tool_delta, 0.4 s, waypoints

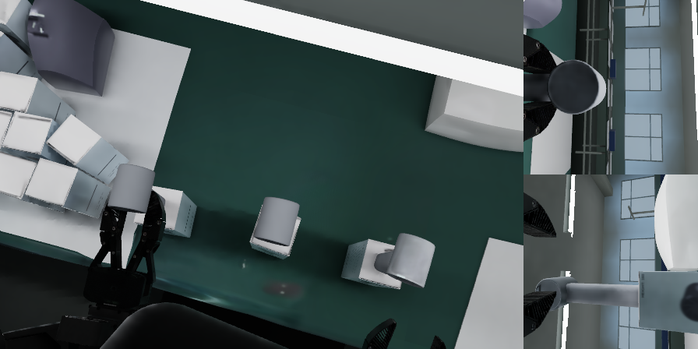R 219 685 -86, 36 -21 91, -93 0 37, 63. L -181 669 109, 16 0 99, 99 0 -16, 31. Camera 964, 0 98 21, 100 0 0

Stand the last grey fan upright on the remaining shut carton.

R501501500501500500501 L493500501500500500469
